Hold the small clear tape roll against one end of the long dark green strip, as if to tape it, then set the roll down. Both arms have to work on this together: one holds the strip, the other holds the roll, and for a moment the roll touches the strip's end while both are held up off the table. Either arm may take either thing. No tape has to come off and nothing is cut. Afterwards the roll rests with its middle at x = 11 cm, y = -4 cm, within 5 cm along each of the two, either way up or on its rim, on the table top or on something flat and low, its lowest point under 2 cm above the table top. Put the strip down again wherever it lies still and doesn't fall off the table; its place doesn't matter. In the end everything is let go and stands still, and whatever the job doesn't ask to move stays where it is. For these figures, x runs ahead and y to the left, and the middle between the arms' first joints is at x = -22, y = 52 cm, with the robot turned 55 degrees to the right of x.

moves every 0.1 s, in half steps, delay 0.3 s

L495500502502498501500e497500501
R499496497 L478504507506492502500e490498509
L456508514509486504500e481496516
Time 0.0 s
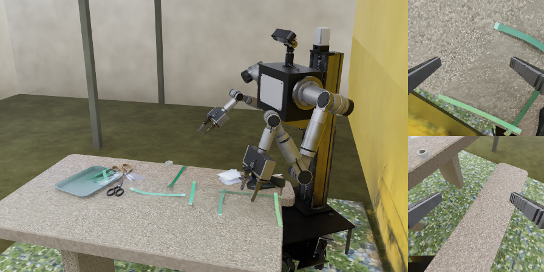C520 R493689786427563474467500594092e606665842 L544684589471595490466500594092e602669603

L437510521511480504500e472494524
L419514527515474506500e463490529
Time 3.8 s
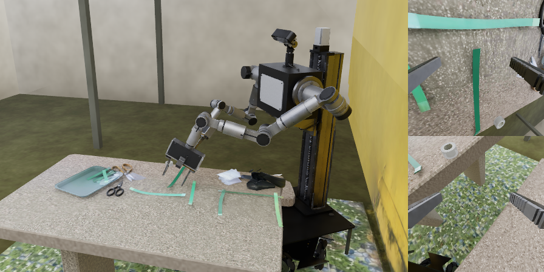C520 R477702752443569455448513585092e570680825 L464697648458591505413458525092e566642640

R452486429513480500500e394474452
R453482442513484500500e405468458
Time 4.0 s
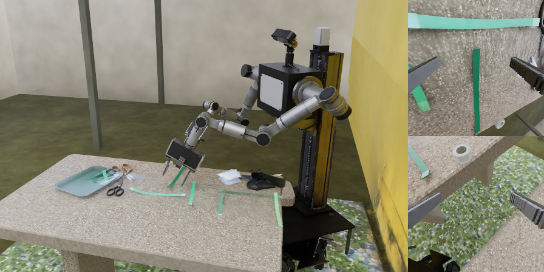C520 R471703741449572452441512580092e557680819 L464697648458591505413458525092e566642640

R458482459515486501500e419468465
R466482470512490502500e438470472
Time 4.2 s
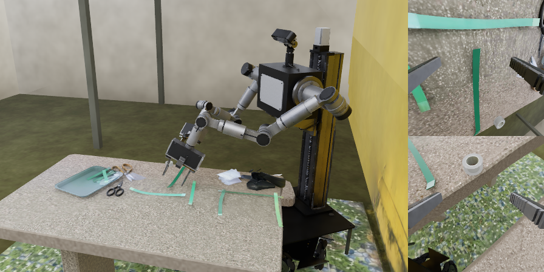C520 R468703734453573451436510576092e548679815 L464697648458591505413458525092e566642640

R471484481507494503500e456476481
R485492490506496500500e474486488
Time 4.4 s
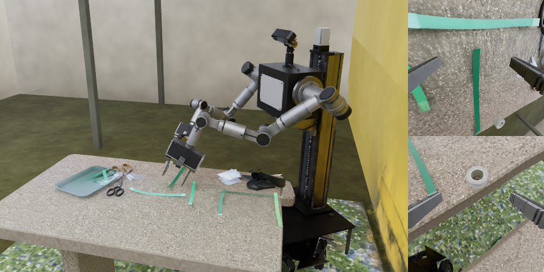C520 R462701727457576452430505571092e536675810 L464697648458591505413458525092e566642640

R495496496e489494494
hold
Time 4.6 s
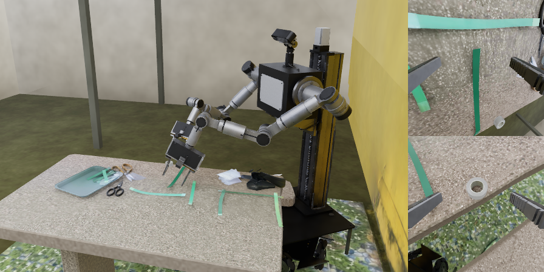C520 R458699724457578454428501569092e530672807 L464697648458591505413458525092e566642640

hold
hold
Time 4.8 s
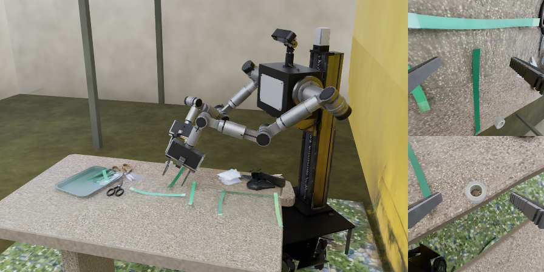C520 R457698723458579455427500568092e528670806 L464697648458591505413458525092e566642640

hold
R495510496500500500471 L495510502500500500460
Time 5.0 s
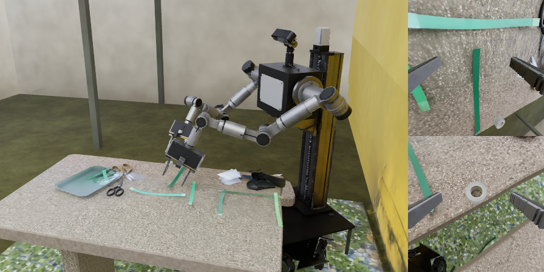C520 R457698723458579455427500568092e528670806 L464697648458591505413458525092e566642640

R492518493500500500471 L492518504500500500460
R493518491500500500481 L492518504500500500460
R492516493500500500494 L490514503500500500460
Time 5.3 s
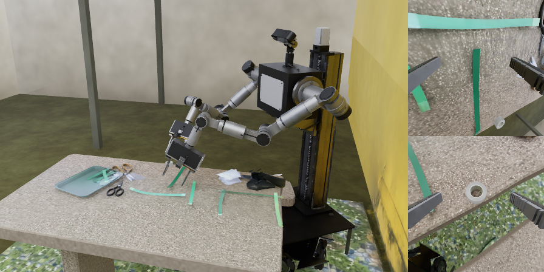C520 R457698723458579455427500568092e528670806 L464697648458591505413458525092e566642640

R495510496 L493508502500500500468
R495508496 L495506502502500501481
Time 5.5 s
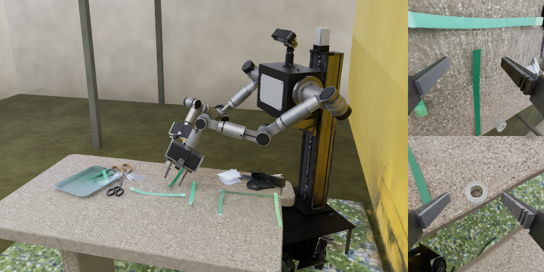C520 R456700722458579455427500568068e528670805 L463700648458591504413458525062e565641640

R494510493 L495510502500500500493
R494512493 L495512502e495494485
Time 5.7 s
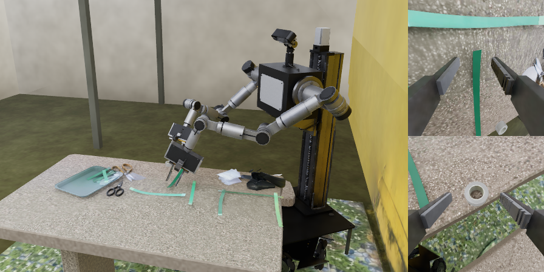C520 R456702721459579455427500568065e528670805 L463701648458591504413458525037e565640640

R496510494 L494508500e495496485
R495508496 L496508500
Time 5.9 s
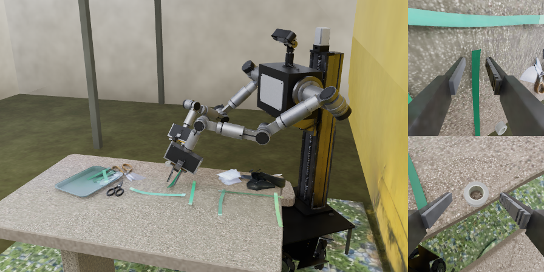C520 R455703721459579455427501568065e528671805 L462702648458591505413458525027e565640640

R495510496 L496508500
R498508495 L495506502
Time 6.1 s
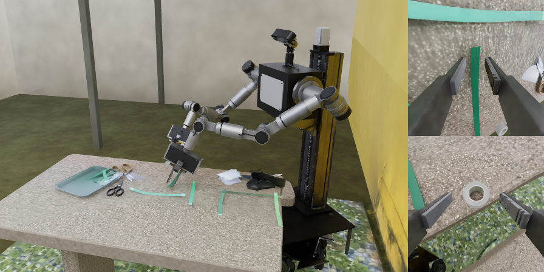C520 R455704720459579455427501568064e528671804 L462703649458591505413458525026e564639639

R497506497 L496506500
R499504497 L497504501
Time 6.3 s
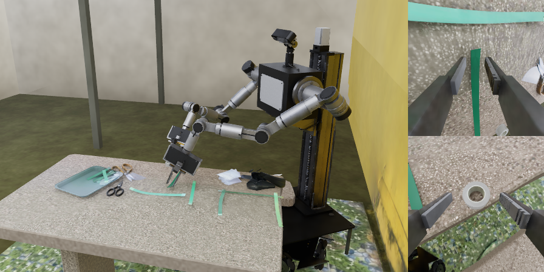C520 R454705720459579455427501568064e528671804 L461704649458591505413458525025e564638639

R499504497 L497504501
R497504497 L497504501
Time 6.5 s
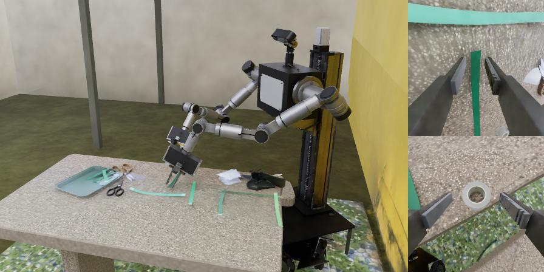C520 R454706719459579455427501568064e528671804 L461705649458591504413458526025e563638638

R496504499 L497504501
R497504497 L498504499
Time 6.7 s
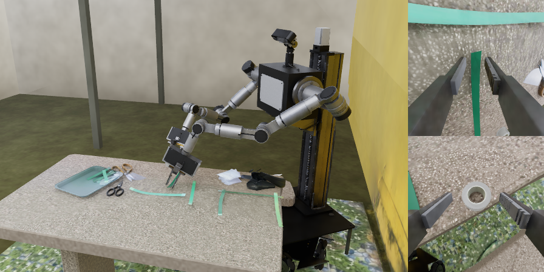C520 R454707719459579455427501568064e528671803 L460706649458591504413458525025e563637638

R497504497 L498502499e498500489
R499502497 L497502501e498500489
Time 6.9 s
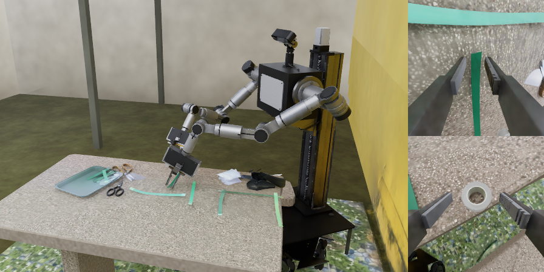C520 R453707719459579455427501568064e528671803 L460706648458591504413459525025e563637638

R499504497 L497504503
R497504497 L498504499
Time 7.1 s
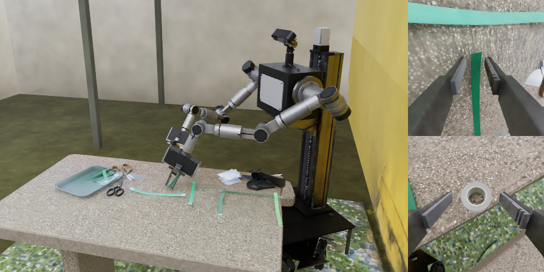C520 R453708719459579455427501568064e528671803 L460706649458591505413458525025e563637638

R496504499 L498502499
R498504499 L498504499
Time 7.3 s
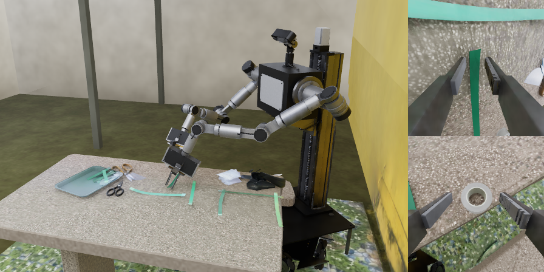C520 R453708718459579455427501568064e528671803 L460707649458591505413458525025e562636637

R499504497 L497504501
R499504497 L497504501
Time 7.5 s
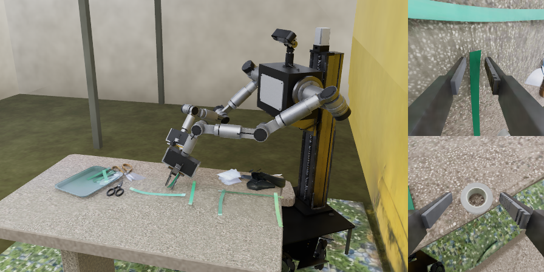C520 R453708718459579455427501568064e528671803 L460707649458591505413458525025e562636637

R499504497
R497502497 L497502501
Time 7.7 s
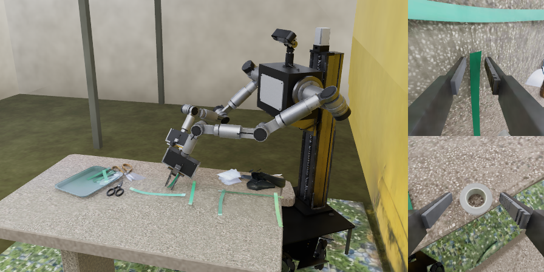C520 R452709718459579455427501568064e528671803 L459708649458591505413458525025e562635637

R498502499
hold
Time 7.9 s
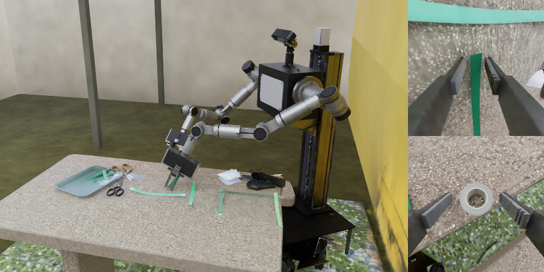C520 R452709718459579455427501568064e528671802 L459708649458591504413458525025e562635637

hold
hold
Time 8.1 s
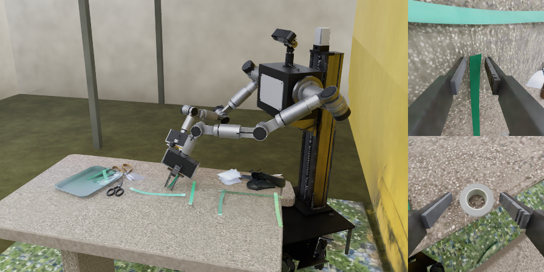C520 R452709717459579455427501568064e528671802 L459708649458591504413458525025e562634637

R500498500499500502494 L501502503502500501494
R499500502500500500494 L501502503502500501494
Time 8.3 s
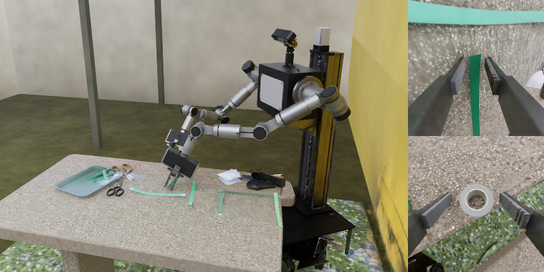C520 R452709717459579455427501568064e528671802 L459708649458591504413458525025e562634637

R499500504500500500488 L502502501500500500488
R499500502500500500488 L500500500500500500489
R500500500500500500488 L500500500500500500492
